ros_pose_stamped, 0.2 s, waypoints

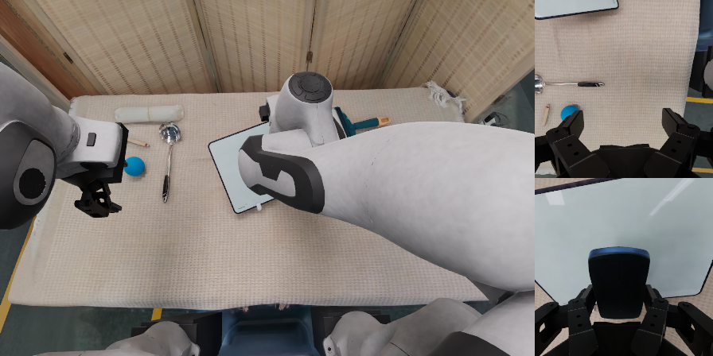R 452 -73 162, 10 14 -98, 22 -97 -12, 53. L 337 252 323, 3 0 -100, -100 1 -3, 85. Camera 118 -49 845, 38 1 -92, -5 -100 -3
right_pose: {position: {x: 0.4515, y: -0.0734, z: 0.1617}, orientation: {x: -0.990, y: -0.108, z: -0.058, w: 0.066}}
right_gripper: {position: 0.0528}
left_pose: {position: {x: 0.3370, y: 0.2518, z: 0.3232}, orientation: {x: -0.704, y: 0.710, z: -0.010, w: 0.012}}
left_gripper: {position: 0.0849}

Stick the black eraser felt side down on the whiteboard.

right_pose: {position: {x: 0.4577, y: -0.0667, z: 0.1574}, orientation: {x: -0.990, y: -0.111, z: -0.061, w: 0.066}}
right_gripper: {position: 0.0128}
